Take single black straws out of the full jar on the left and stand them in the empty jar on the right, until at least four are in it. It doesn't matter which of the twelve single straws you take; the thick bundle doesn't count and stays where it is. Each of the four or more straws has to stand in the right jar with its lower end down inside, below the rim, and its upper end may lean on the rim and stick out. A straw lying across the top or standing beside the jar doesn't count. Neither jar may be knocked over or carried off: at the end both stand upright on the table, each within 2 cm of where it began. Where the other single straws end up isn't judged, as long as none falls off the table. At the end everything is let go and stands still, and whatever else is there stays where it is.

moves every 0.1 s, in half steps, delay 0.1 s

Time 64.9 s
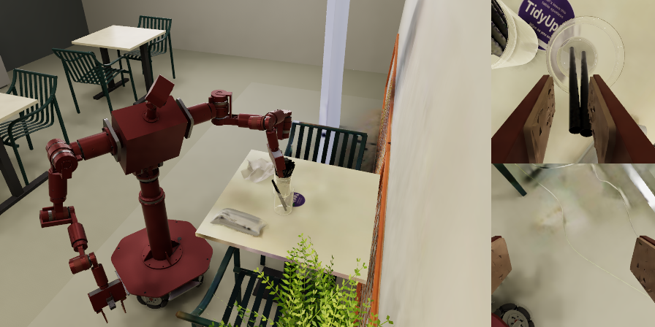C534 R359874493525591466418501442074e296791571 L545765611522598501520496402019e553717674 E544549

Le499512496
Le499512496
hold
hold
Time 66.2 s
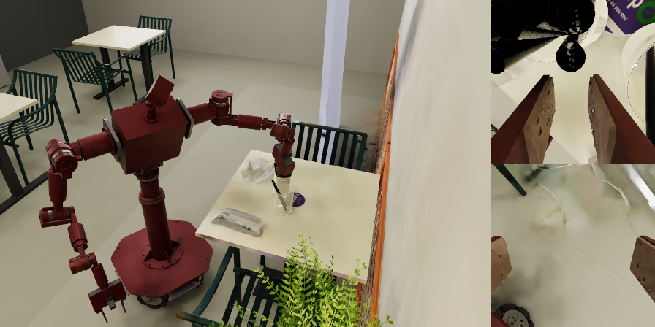C534 R359874493525591466418501442074e296791571 L544774627486594530535533412019e553721674 E544549

hold
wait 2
L509500504e501500504
L525500509e500498510
L529500510e500498510
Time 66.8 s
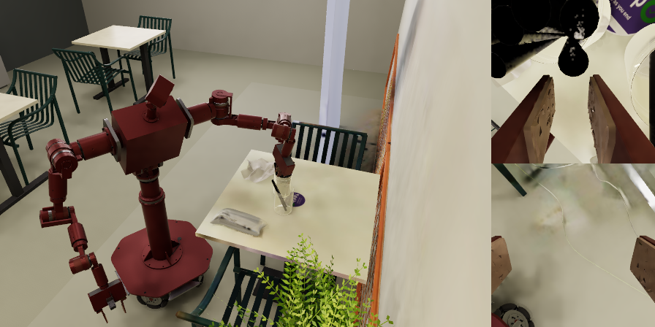C534 R359874493525591466418501442074e296791571 L544774628485594530534534412019e553721674 E544549

L515500505e501500506
hold
hold
hold
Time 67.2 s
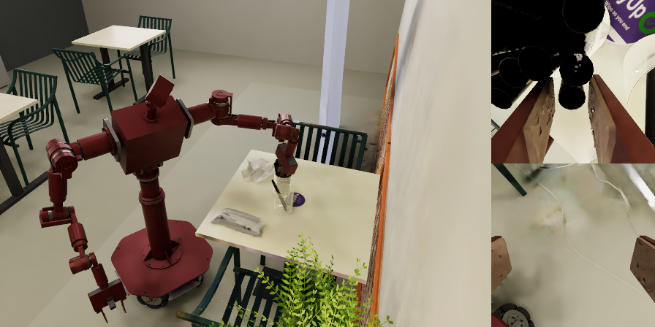C534 R359874493525591466418501442074e296791571 L548774629485594531535534413019e553721675 E544549

hold
L500500500500500500495
L500500500500500500495
L500502500500500500494
L500500500500500500494
L500500500500500500495
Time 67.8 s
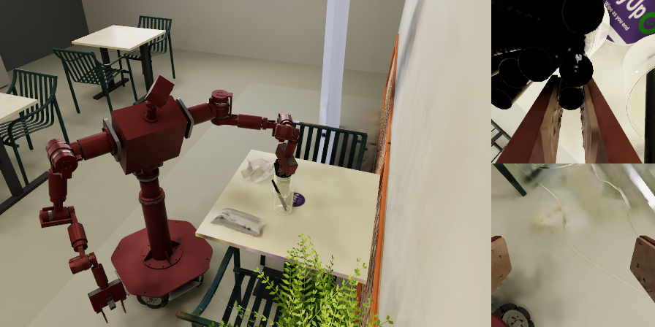C534 R359874493525591466418501442074e296791571 L548774629485594531535534413009e553721675 E544549

L500500500500498500495
L500502500500498500495
L500502500500500500495
L500500500500500500506
L501488498
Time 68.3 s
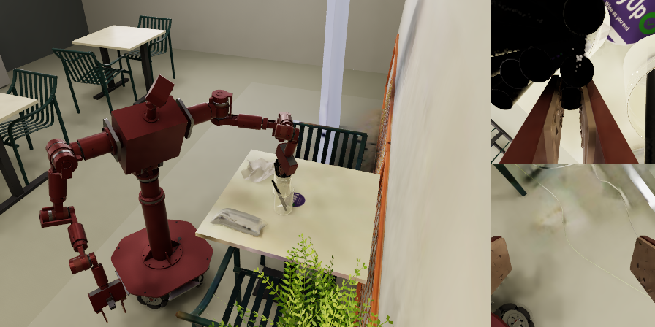C534 R359874493525591466418501442074e296791571 L548774629485594531535534413008e553721675 E544549

L503478493
L504474491
L504474491
L504474493
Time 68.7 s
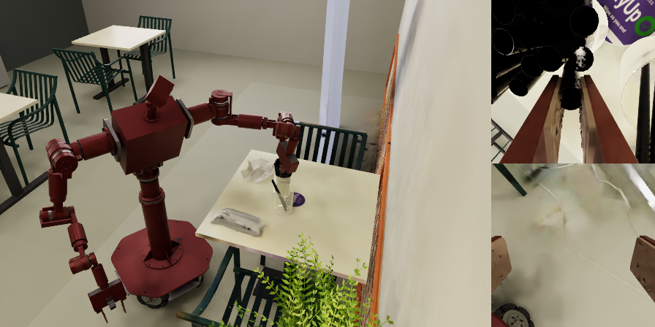C534 R359874493525591466418501442074e296791571 L549770628485594531535534413008e553719674 E544549

L504474493
L503482493
L503480493
L504476493
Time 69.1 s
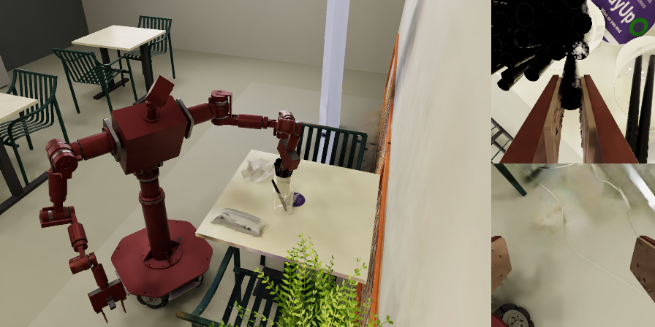C534 R359874493525591466418501442074e296791571 L550765627485594531536534413008e553717672 E544549

L504474491
L504474491
L504474491
L504474491
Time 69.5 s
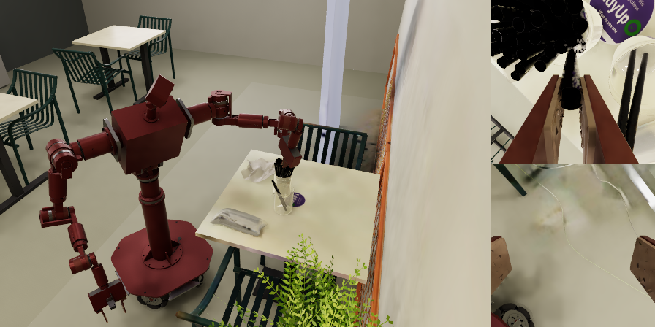C534 R359874493525591466418501442074e297791571 L550760625485594531536534413008e553714669 E544549

L503482493
L503482493
L504476493
L504474493
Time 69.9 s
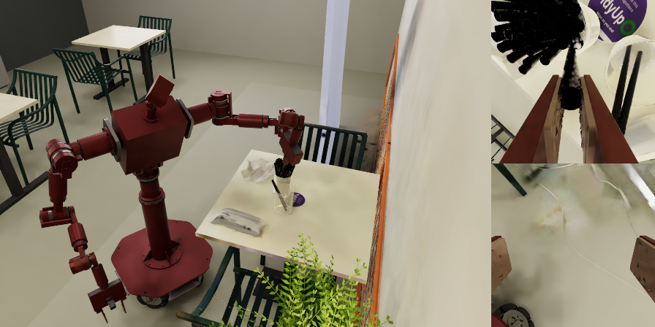C534 R359874493525591466418501442074e297791571 L551755623485594531536534413008e553711666 E544549

L502474491
L504474491
L504474491
L503482493e499476496
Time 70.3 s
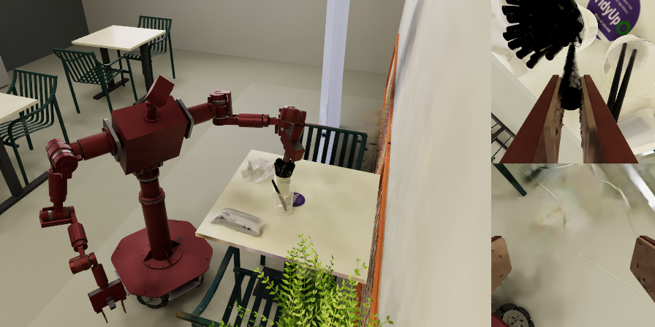C534 R359874493525591466418501442074e297791571 L552749621485594531536534413008e552708664 E544549

L503482493e499474496
L504476493
L504474493
L504474491
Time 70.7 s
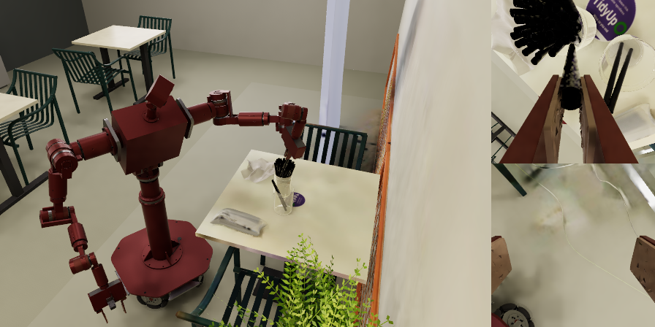C534 R359874493525591466418501442074e297791571 L553744620485594531536534413008e552703662 E544549

L504474491
L504474491
L503480493e497472495
L500492498e499480502
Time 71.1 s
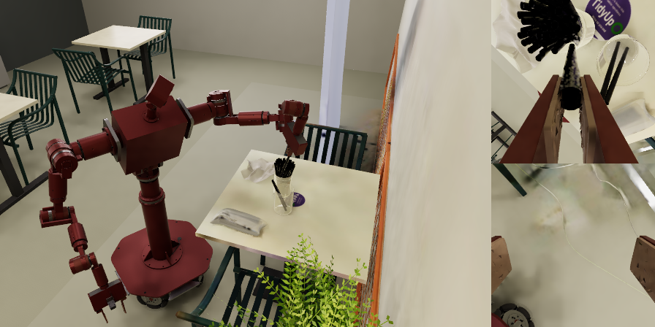C534 R359874493525591466418501442074e297791571 L554739618485594531535534413008e551699659 E544549

hold
hold
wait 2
L497500497500502498500e500500500
L489500486493508489500e500502500
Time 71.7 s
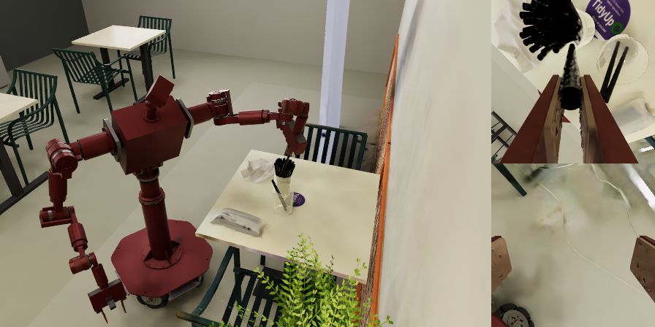C534 R359874493525591466418501442074e296791571 L554738618486594531535534413008e551697659 E544549

L478498474487512480500e500504502
L467494467482516476500e500504502
L461490464477520473500e500504502
L457490467475520471500e502506501
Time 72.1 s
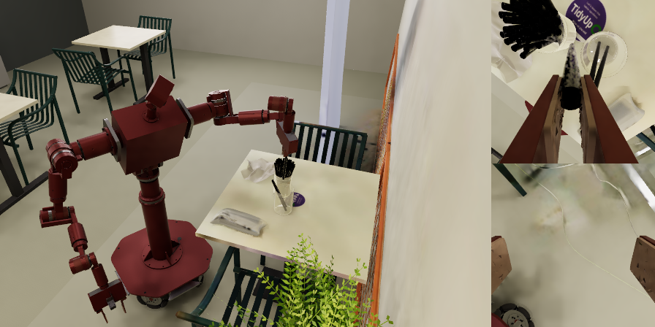C534 R359874493525591466418501442074e296791571 L548736612503598520530519406008e551697660 E544549

L458490471474516475500e502506501
L464490478479514482500e500504502
L479494489487508489500e500502500
L493498496495502495500e500502502
